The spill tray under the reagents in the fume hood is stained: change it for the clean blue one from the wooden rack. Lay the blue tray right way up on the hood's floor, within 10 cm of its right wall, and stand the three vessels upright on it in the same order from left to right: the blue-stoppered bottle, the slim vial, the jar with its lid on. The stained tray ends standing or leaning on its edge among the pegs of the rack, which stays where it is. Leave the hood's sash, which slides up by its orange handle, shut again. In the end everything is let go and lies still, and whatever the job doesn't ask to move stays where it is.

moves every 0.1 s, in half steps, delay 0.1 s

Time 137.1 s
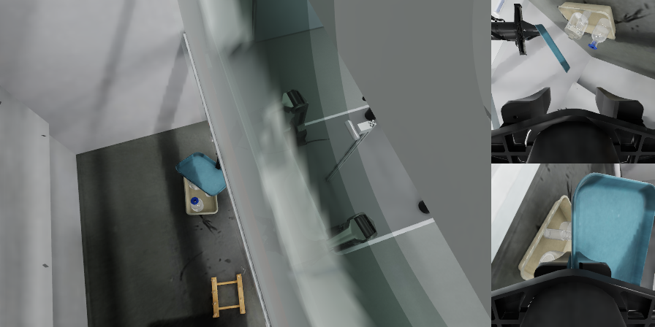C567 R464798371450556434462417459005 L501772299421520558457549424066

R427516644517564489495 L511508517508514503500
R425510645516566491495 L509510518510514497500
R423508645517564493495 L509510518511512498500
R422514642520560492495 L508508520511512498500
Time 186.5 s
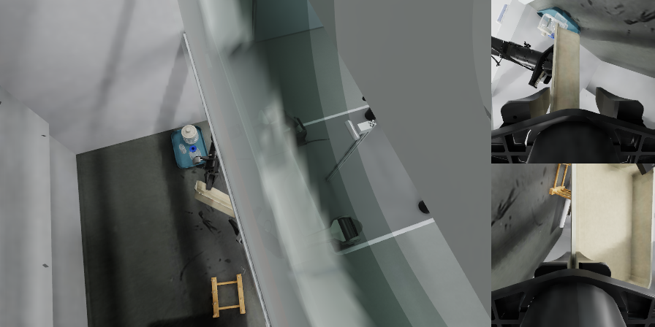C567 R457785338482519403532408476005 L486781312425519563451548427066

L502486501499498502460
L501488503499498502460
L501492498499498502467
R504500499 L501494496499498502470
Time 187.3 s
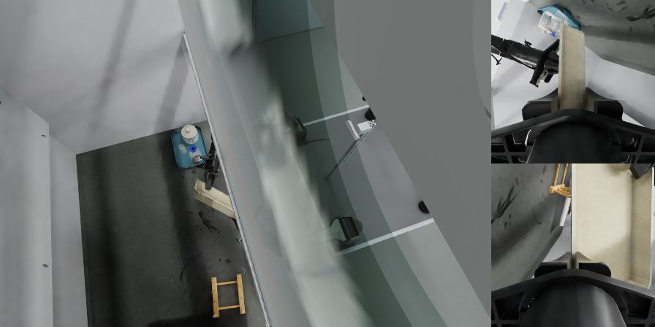C567 R456785338481518404532408476005 L486779313425518563451548427031

R503504499
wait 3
R501502498500498500532
R500502500500498500532
R498502499500500500522
R493500502 L501502504
R491500501 L501502504
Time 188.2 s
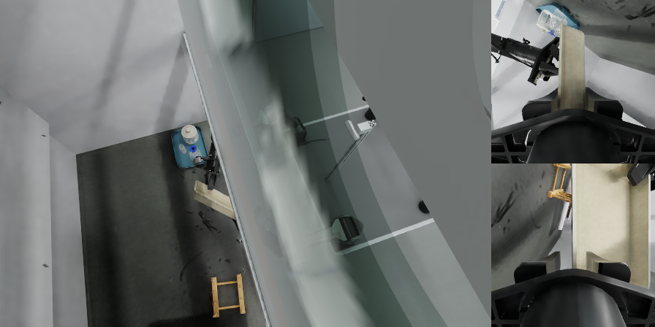C567 R458785338484518403532408477035 L486779312424518562452547427031

R491500501 L501504504
R491500501 L501502504
R498496535 L501502504
R506490568 L501502504
R519474606499512497533 L510486478490492505504
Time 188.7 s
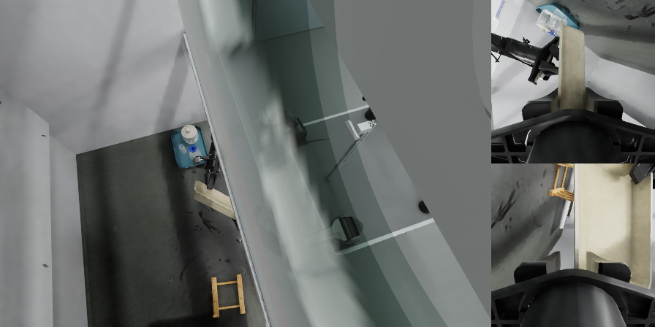C567 R457786340482519403531408476035 L486779312424518562452548427031

R529454624496522494533 L520468454478482507500
R538440617492538491519 L530448424466470512500
R538434606492552487500 L536440402458460513500
R531438600491560482500 L533448391452456509500
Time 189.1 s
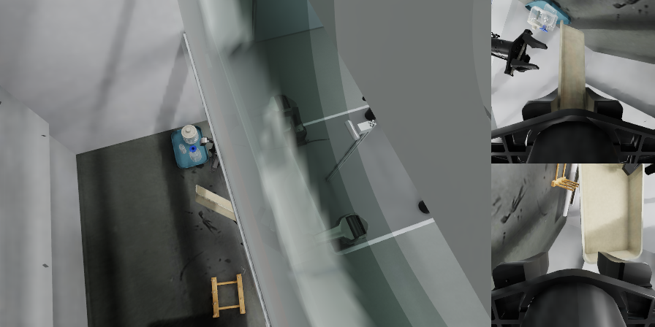C567 R462776361465518408523407473067 L491770304417520552456534417031

R528444598491562478500 L529460385451452507500
R524450601491564476500 L523476385448452503500
R522460601494564475500 L517482383446450503500
R520462602496566475500 L514490380444450502500
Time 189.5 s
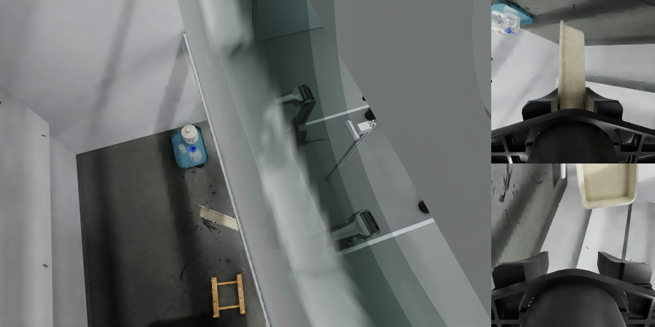C567 R469761378436517425505403475067 L498763289408529527474509404031

R517466597496562475500 L511492377445448500500
R503484573498548482500 L503494404459460503500
R494468574497546490500 L501496405457460502500
R491440582494550498500 L503496398451458502500
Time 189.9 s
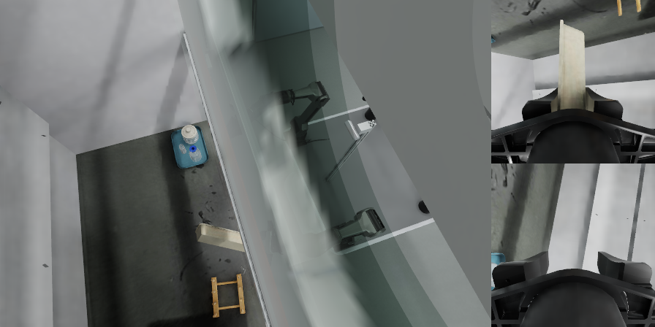C567 R476754389423523440488403479067 L501763278406535506490490401031

R490402585490550509500 L505492386442452503500
R492380580487546519500 L507486382437452504500
R485366562485534531500 L504482385437456506500
R481360549485524537500 L499476392437460506500
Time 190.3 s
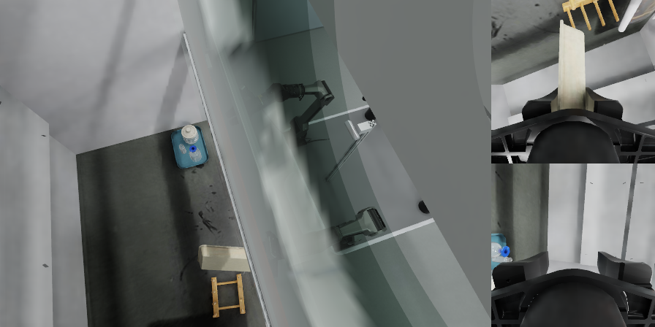C567 R479737403410518460484402493067 L506766261413541473512465407031

R479354537487518544500 L483486414450474498500
R477352536488516547500 L465498435463486491500
R467354535489518545500 L449516457478498484500
R459354533489518545500 L444524466488502479500
